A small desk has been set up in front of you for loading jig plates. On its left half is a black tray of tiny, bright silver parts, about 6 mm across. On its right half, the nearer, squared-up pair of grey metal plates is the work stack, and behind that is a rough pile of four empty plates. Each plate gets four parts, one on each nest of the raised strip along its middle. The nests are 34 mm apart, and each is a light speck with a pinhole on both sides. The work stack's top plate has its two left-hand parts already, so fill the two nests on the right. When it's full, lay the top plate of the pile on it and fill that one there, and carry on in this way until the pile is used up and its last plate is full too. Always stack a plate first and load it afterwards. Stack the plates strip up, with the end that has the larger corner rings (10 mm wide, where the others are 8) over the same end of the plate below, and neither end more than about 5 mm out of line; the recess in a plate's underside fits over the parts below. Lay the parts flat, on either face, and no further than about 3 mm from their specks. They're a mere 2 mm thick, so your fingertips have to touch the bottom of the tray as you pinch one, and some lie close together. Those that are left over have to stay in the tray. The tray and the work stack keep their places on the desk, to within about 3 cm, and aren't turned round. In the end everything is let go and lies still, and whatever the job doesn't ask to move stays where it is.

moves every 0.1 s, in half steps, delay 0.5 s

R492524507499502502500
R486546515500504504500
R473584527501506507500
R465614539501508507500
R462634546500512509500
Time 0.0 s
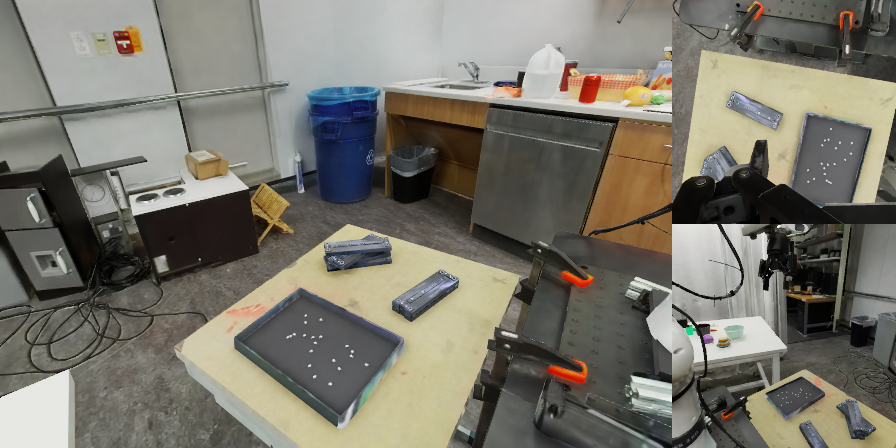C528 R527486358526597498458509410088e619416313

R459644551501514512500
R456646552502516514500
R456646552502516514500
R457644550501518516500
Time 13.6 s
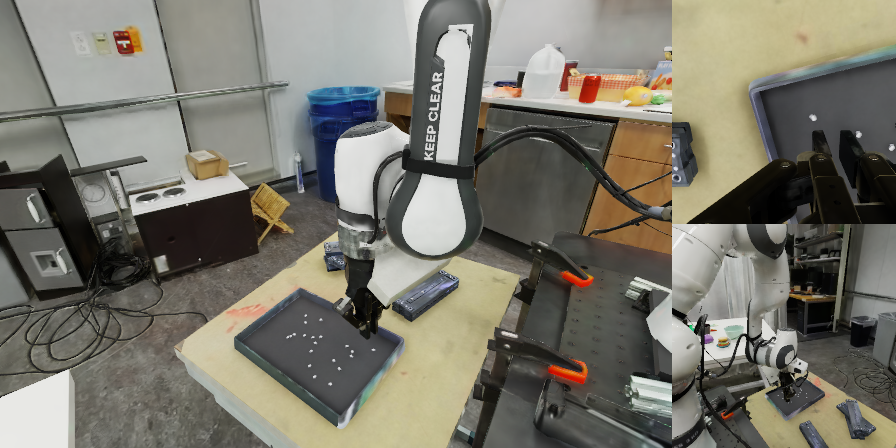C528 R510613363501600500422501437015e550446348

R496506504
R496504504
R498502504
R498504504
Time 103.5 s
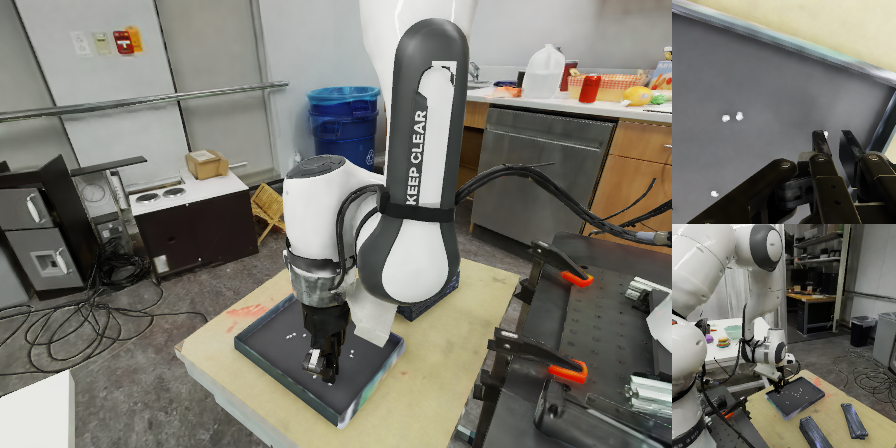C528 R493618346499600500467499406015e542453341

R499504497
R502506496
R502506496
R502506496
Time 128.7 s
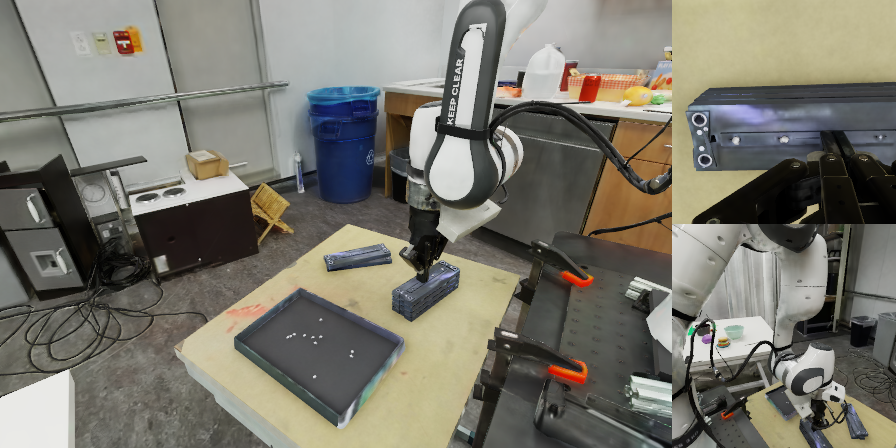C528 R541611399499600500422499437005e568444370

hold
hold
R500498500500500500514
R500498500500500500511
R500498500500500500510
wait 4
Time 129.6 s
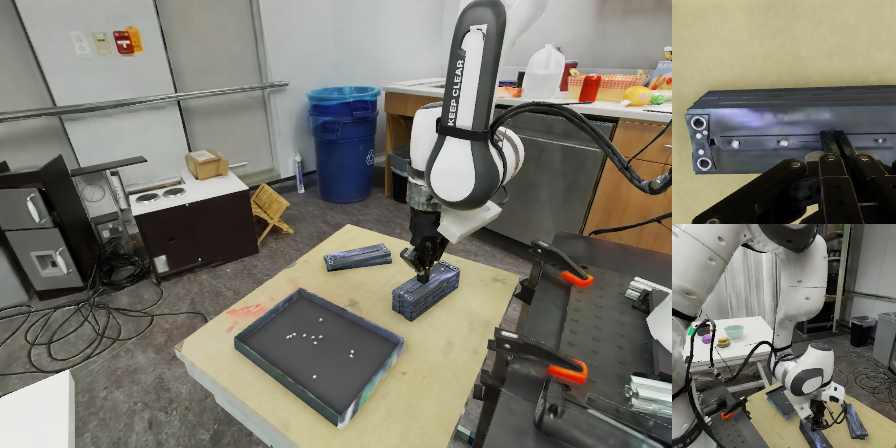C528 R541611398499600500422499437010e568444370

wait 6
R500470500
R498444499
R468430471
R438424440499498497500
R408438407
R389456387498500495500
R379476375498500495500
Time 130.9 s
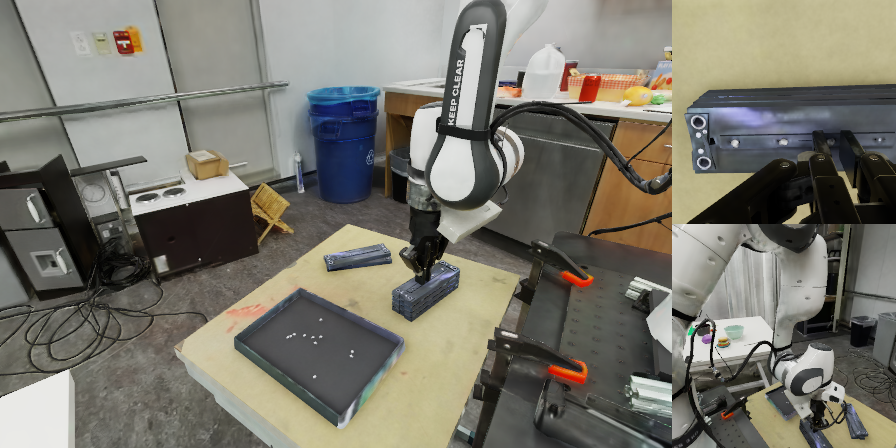C528 R540611399499600500422499437016e568443370

R378490377498502495500
R378500386498502495500
R376506394498502495500
R376520398498502495500
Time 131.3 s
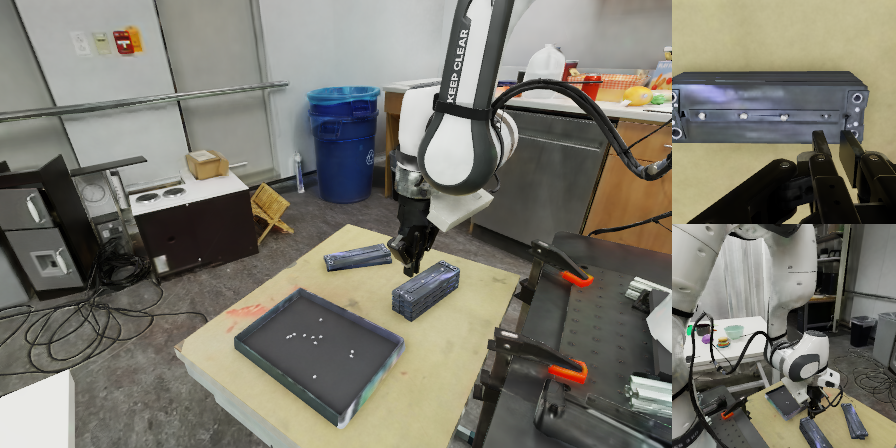C528 R531602392497600501425498434016e569438362

R374536399498504495500
R380564405498504495500
R387586408499504493500
R413602432499504493500
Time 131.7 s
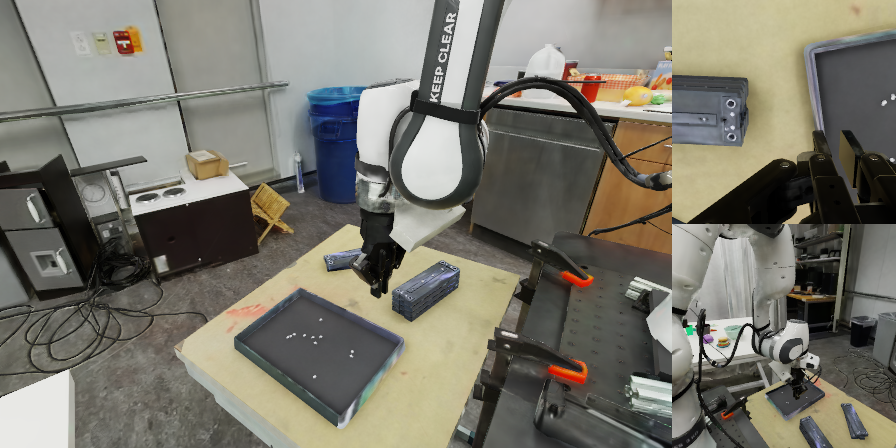C528 R513599374497600500427498431016e561436351

R436608454499506493500
R461598480501508494500
R475584496500508496500
R483566503502508496500
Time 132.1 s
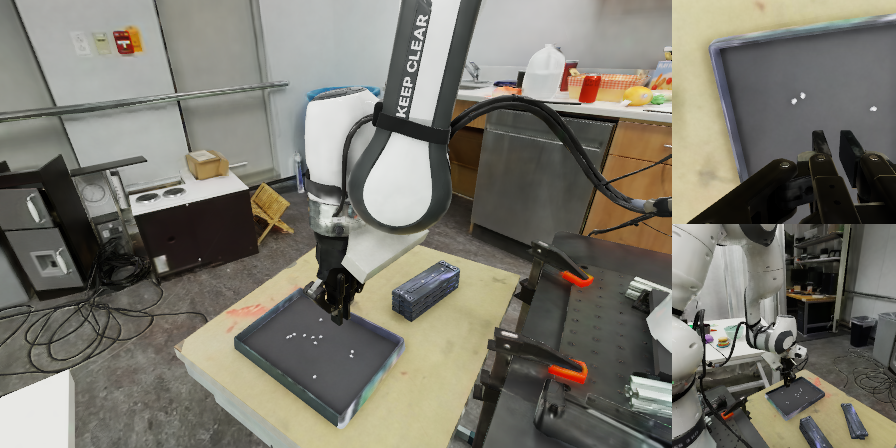C528 R495601358497600500430497429016e553440343

R483552503503508499500
R486536502503508499500
R487526500503506499500
R487518498503506499500
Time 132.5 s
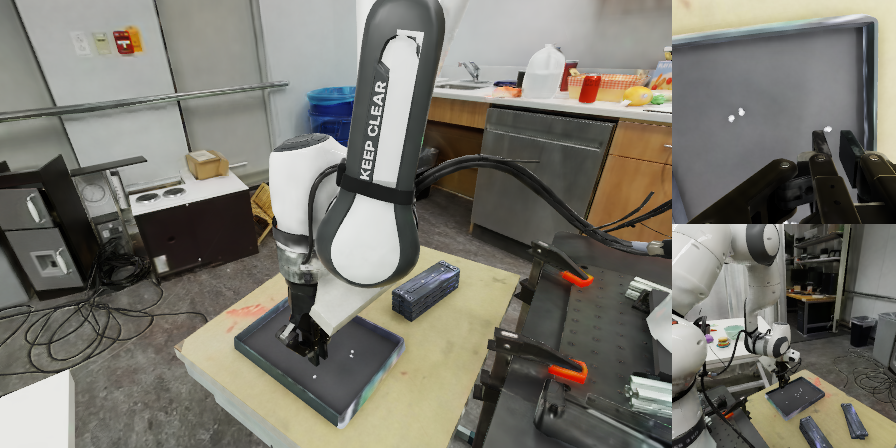C528 R487613350499600499431498428016e544450340

R487516498503506499500
R490516497503506499500
R492516498503506499500
R493516496503506499500
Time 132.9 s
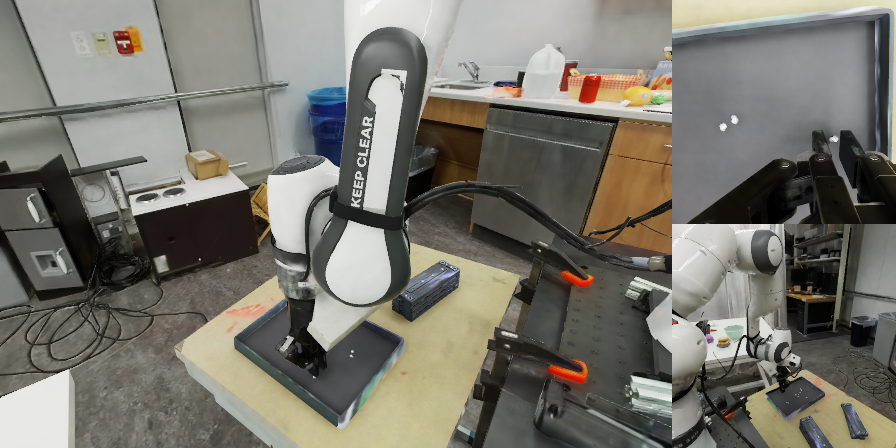C528 R487619351499600498430499428016e540456341

R495512497
R496510498
R499508502
R500506504
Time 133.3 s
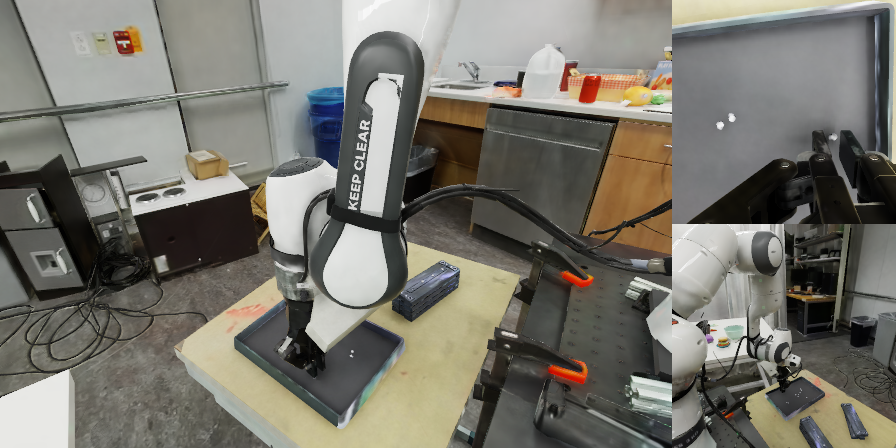C528 R486620351499600499430499429016e540457341

R500504504
R501504503
hold
hold
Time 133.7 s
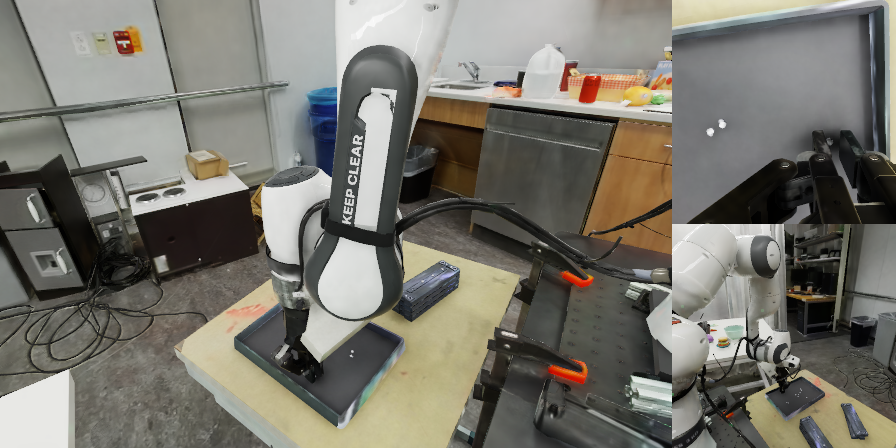C528 R485622350500600500428500430016e538459339

hold
hold
hold
R502502501499500502484
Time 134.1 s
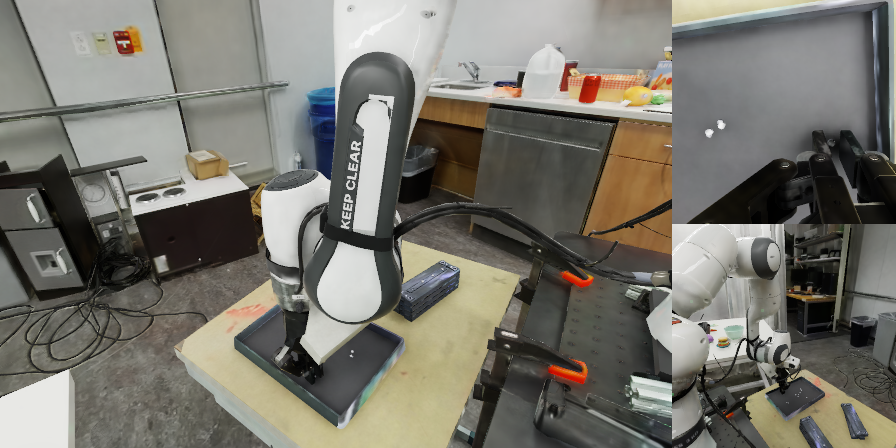C528 R485623350500600500428500430015e538459339

R502502501500500500484
R504502500498500499487
R503502499498500499495
R504474500498500499495
R504446500498500499495
R527410518
R551376537
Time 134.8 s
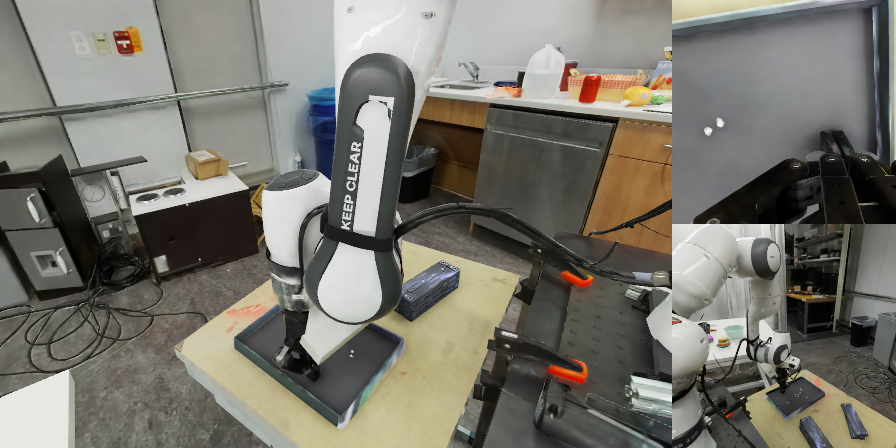C528 R485623351499600500428500430005e538459339

R590374565497502496495
R623384586497502496495
R645410599
R655432602497500496495
R654452599497500496495
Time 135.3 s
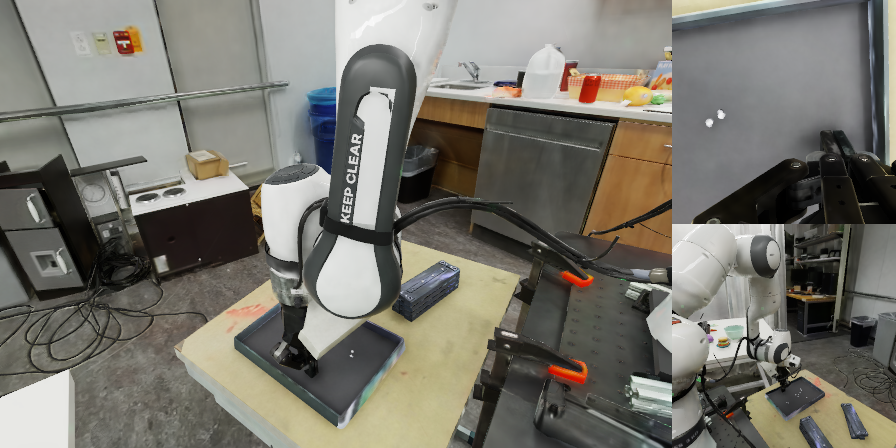C528 R484620352498600501428499431005e540457339

R647462595498500499495
R639472594500500500495
R633476593
R613486579499496502495
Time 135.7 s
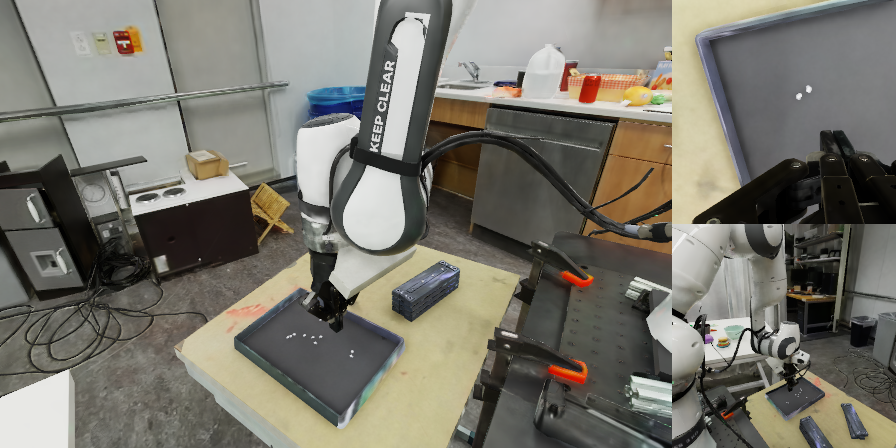C528 R498608366499600500425499434005e550445346

R593494564
R561504539499494502495
R536514518499492502495
R513520500499492502495
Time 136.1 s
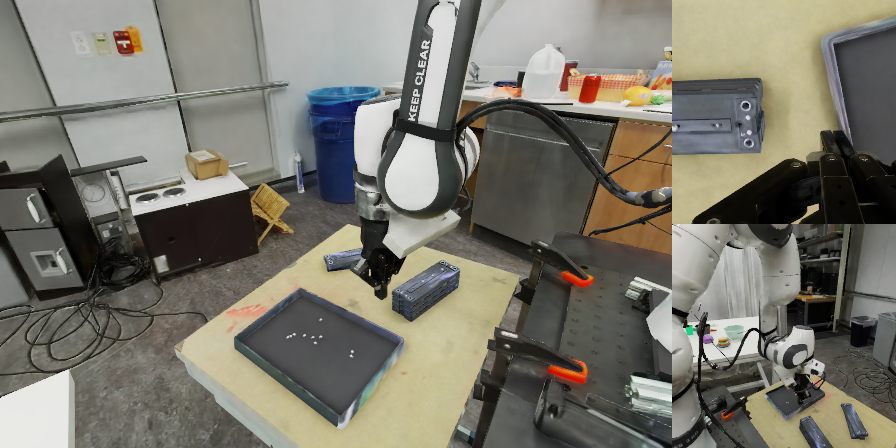C528 R519606382500600500421500438005e559441355

R504522493499490502495
R499516493499490502495
R496508498499490502495
R495502502499492502495
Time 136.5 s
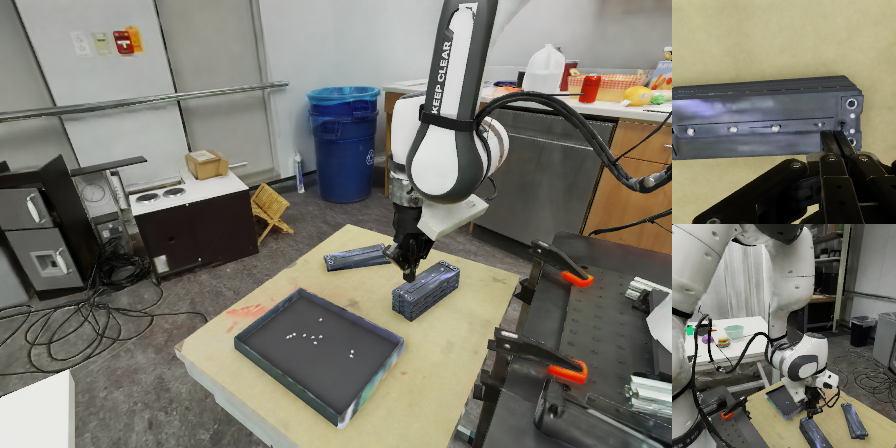C528 R533607394500600500420500440005e565441363

R495498502500492500495
R495498502500492500495
R495498502500492500495
R497500501500492500495
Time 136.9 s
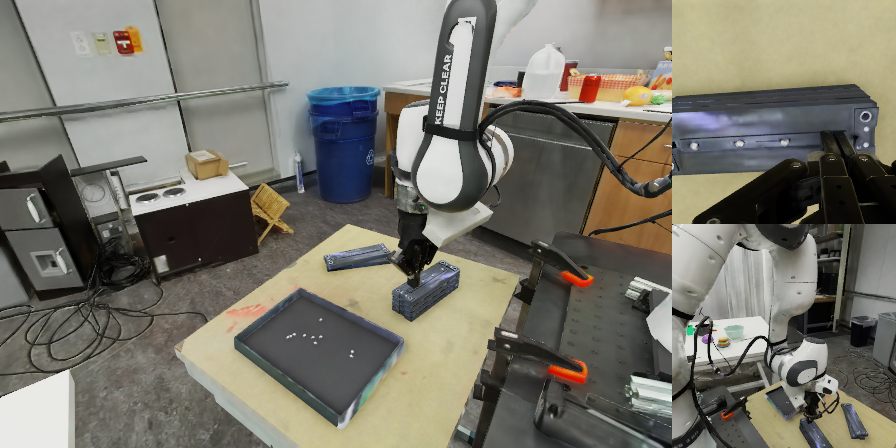C528 R535610393500600500420500440005e564443365

R500500500500494500495
R500502500500494500495
R500502500500494500495
R499504502500494500495
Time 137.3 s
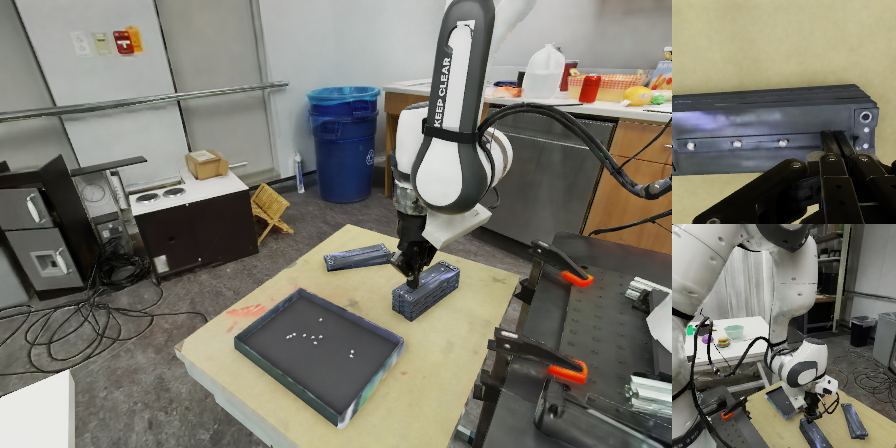C528 R534610393500600500420500440005e564443366

R499504502500494500495
R497502501500494500495
R497500501500494500495
R497500501499494502495
R497498501499494502495
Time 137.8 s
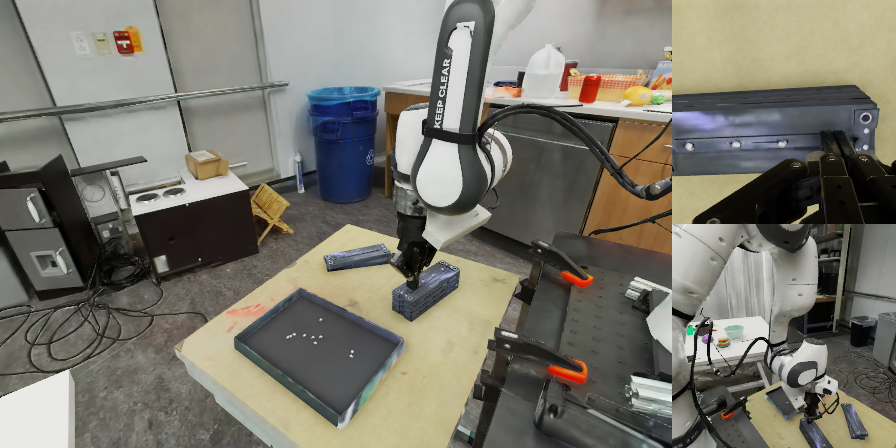C528 R534611393500600500421500439005e564444366

R499498502499494502495
hold
hold
hold
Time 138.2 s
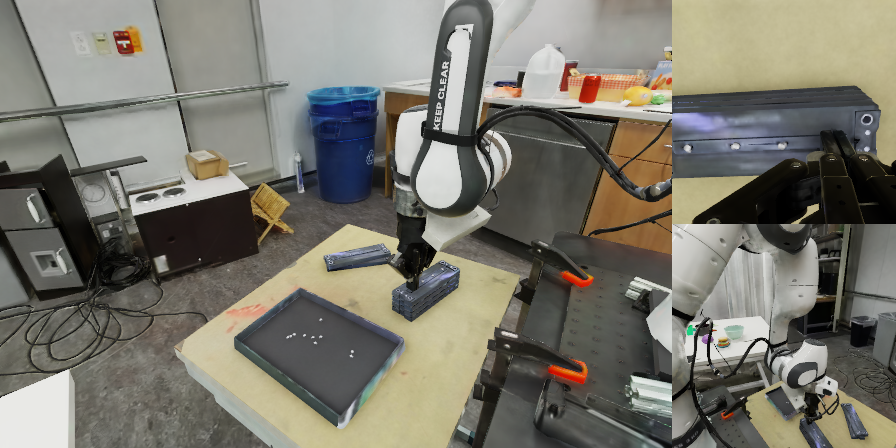C528 R534611393500600499421500439005e563444366

hold
hold
hold
hold
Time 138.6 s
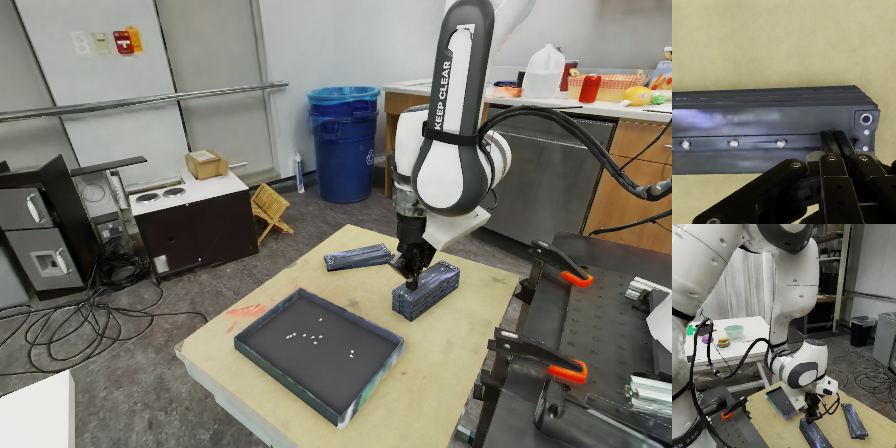C528 R534611393500600499422499437005e564444366

hold
hold
hold
R500498500
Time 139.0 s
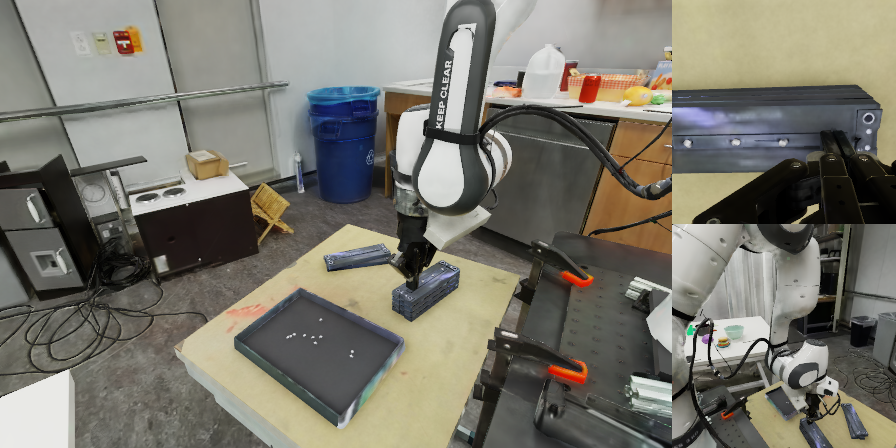C528 R534611393499600499422499437005e564444367

R500496500
R500496500501500498514
R500496500501500498511
R500496500501500498510
R500496500
R500496500
R500496500
R502496501
R503496499
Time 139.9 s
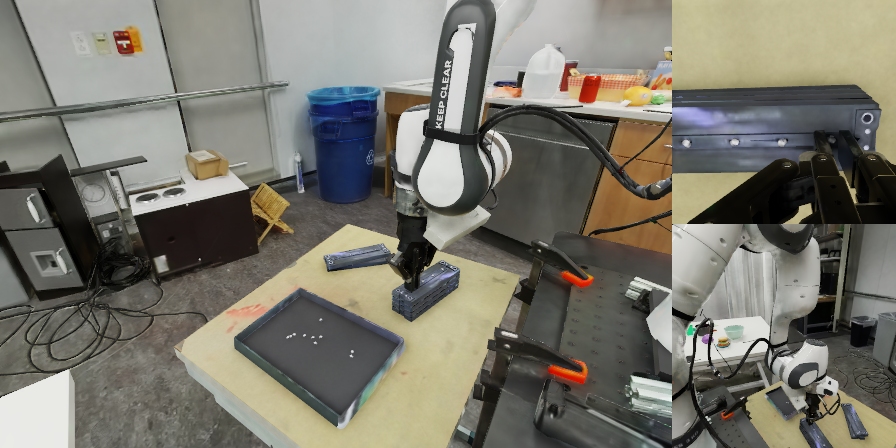C528 R534611393499600499422499437015e564444367

R503496499
R503498499
R504498497
R504500497
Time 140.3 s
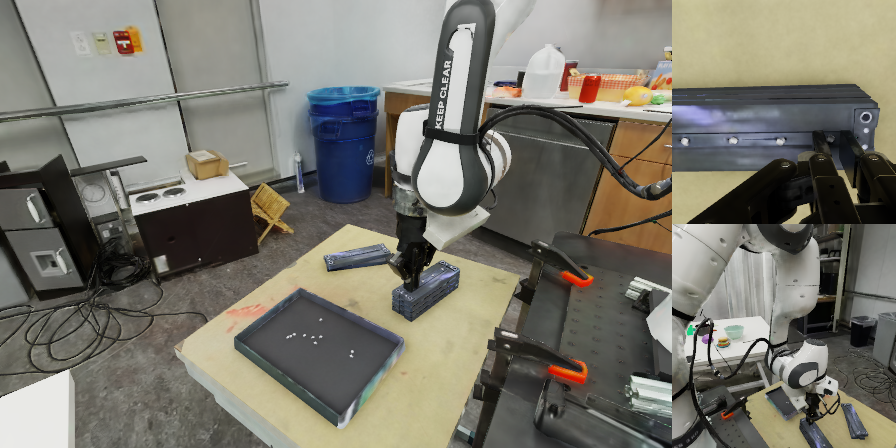C528 R534611393499600499423499437015e564444367

R502500496
R502470496
R501442498
R496416509499512502540
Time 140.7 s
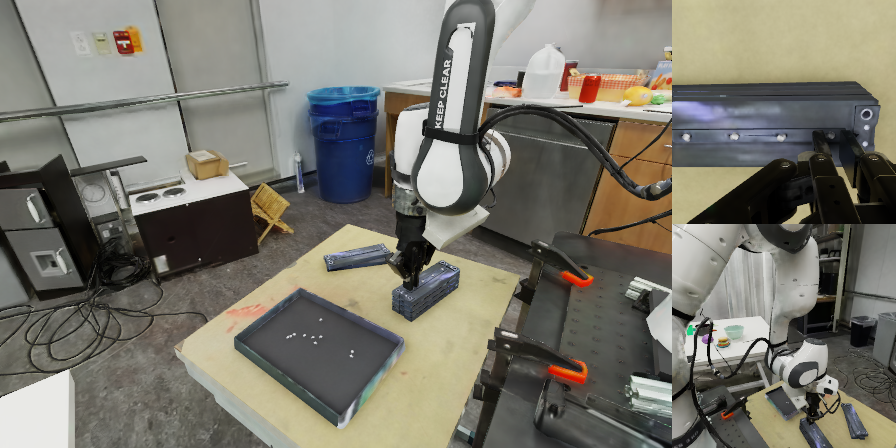C528 R533611394499600500423499436015e564444366

R493400519501524503540
R486404538501540503540
R481416551499550502540
R477438564499566502540
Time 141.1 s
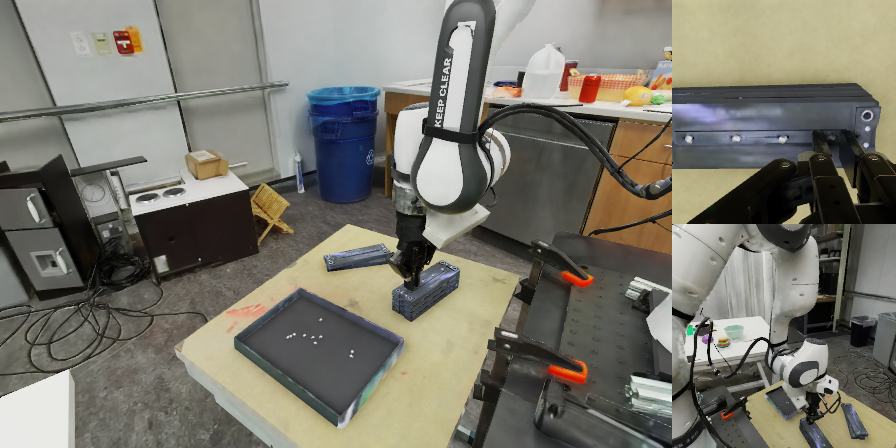C528 R534610394500600499423500437015e565443365

R472456580499578502535
R465472588499592502526
R460484590499600502518
R456494592499606502509
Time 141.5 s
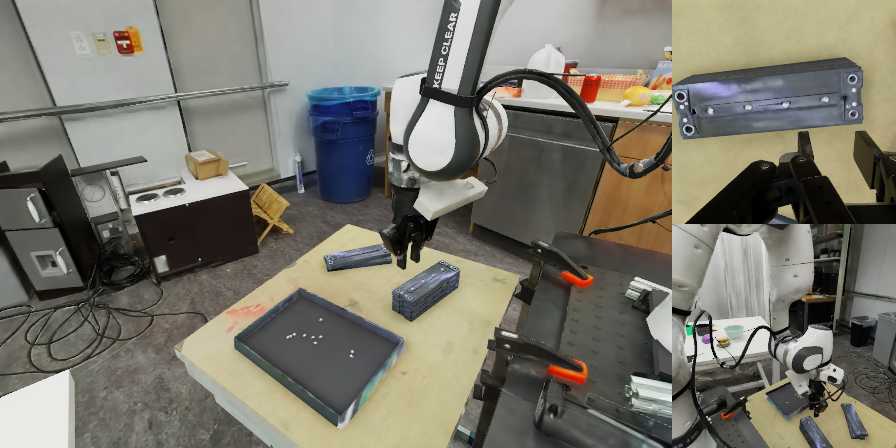C528 R532597398500600500415500447039e570435360

R453504595500610500500
R455516596498606499500
R455524596498600499500
R461528583498588499500
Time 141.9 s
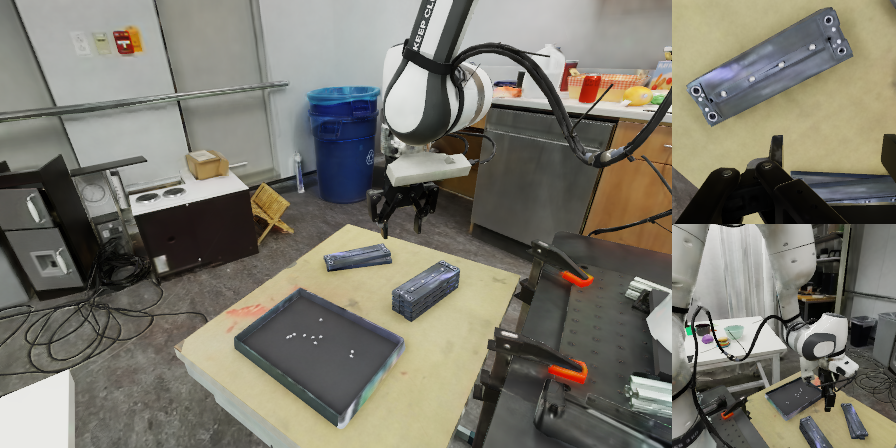C528 R529588409500600500401500484073e573431357

R466530573498578499500
R474532556499564497500
R478530545501554498500
R482528531500536500500
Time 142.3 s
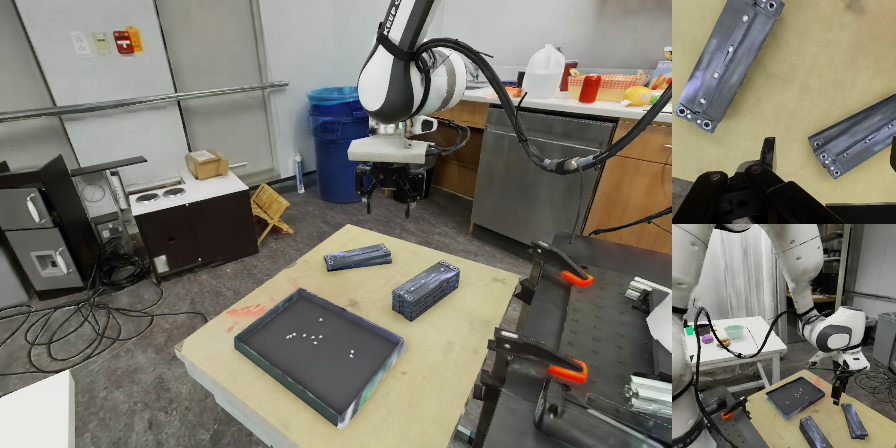C528 R524584421499600501407499537078e570433357

R488528521500520500500
R493526514498510499500
R496524513
R496522512
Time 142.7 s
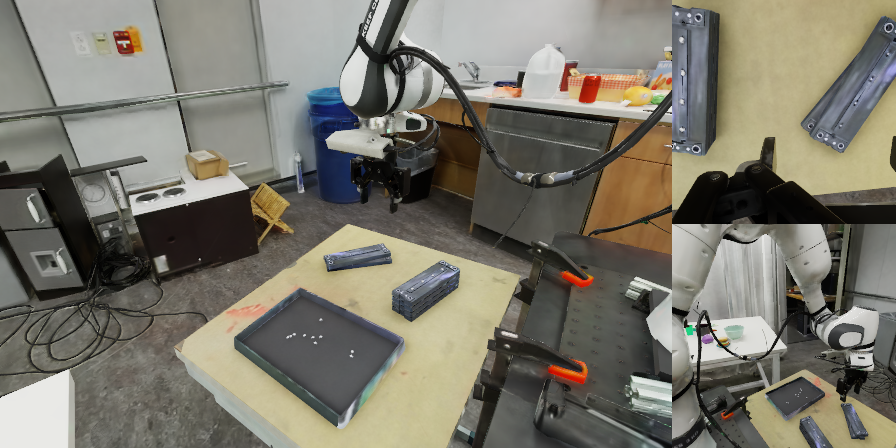C528 R520584430499600500428499570078e566437359

R495522511
R496522509
R496516507
R497510505
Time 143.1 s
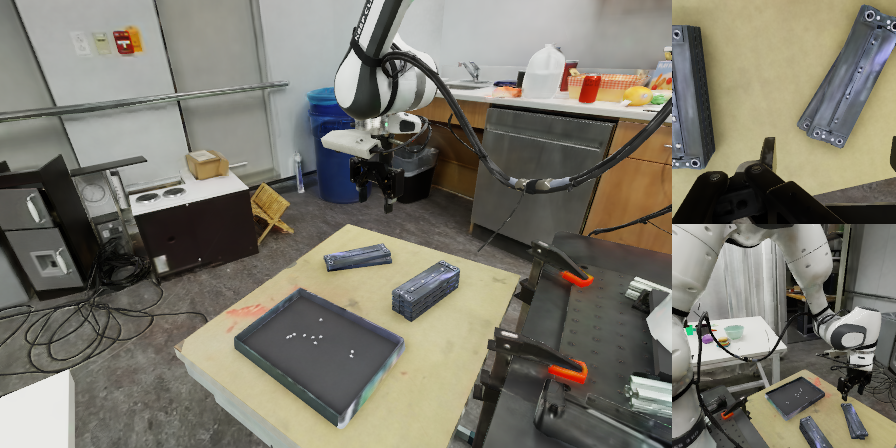C528 R519585432500600501436499577078e564439359

hold
hold
R501494498
R502494496
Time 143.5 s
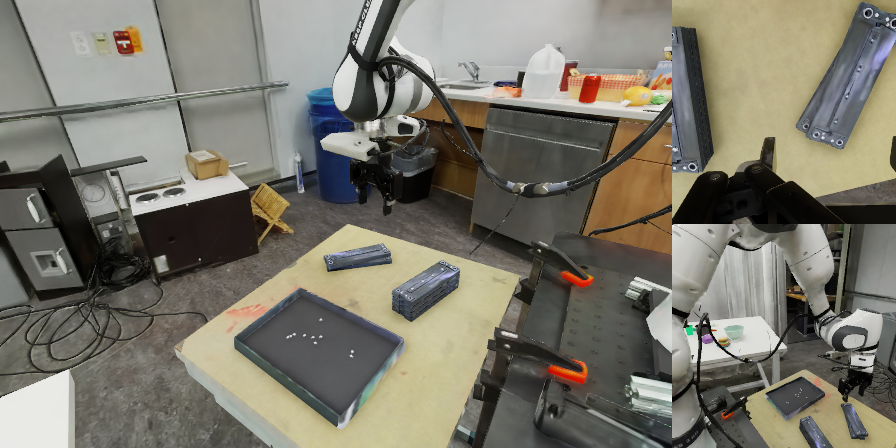C528 R519587433500600500438500578078e562441360

R502494496
R502496496
R504496497
R504496497
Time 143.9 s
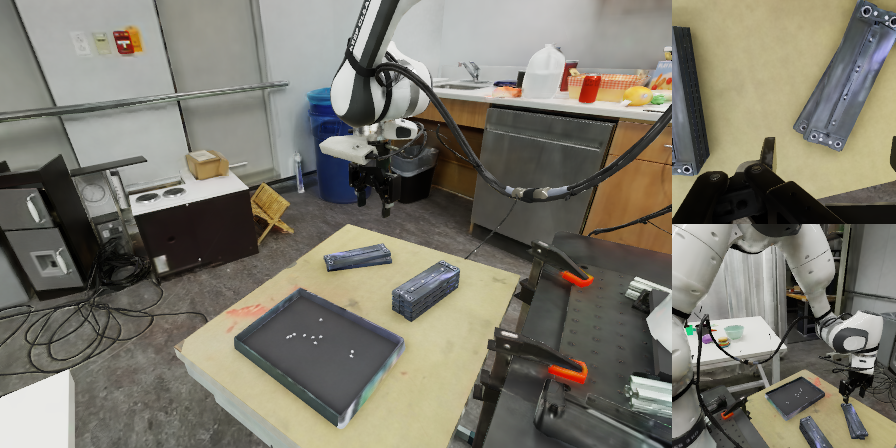C528 R518589434500600500438500578078e561442361

R504496497
R502496496
R502496496
R502496496
R503496495
R503498495
R502498496
hold
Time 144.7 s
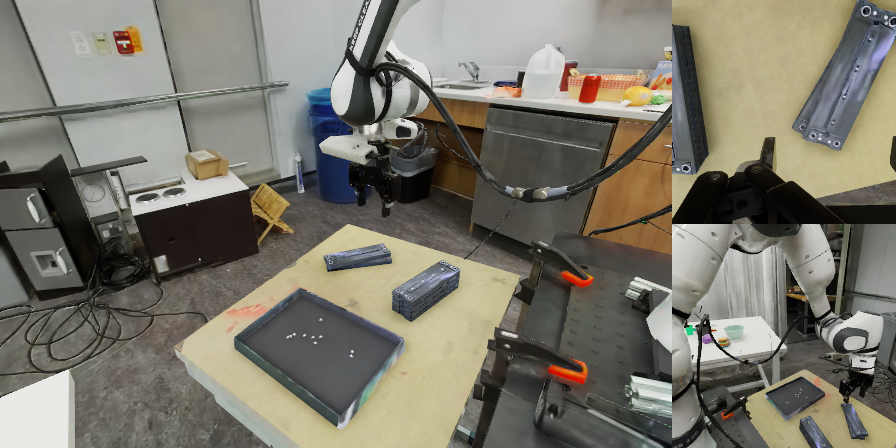C528 R518588434500600500438500578078e561442361

hold
hold
hold
R481510511500506500500
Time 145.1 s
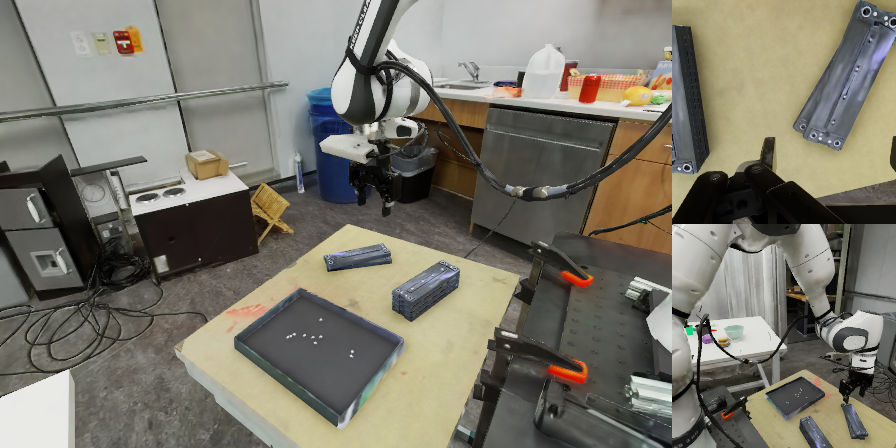C528 R519588433500600500437500578078e562442361

R461520521500514500500
R446558531500526500500
R436598539501538498500
R444636537501546498500
R454660533502548496500
R467650530504544497500
R473630531505538498500
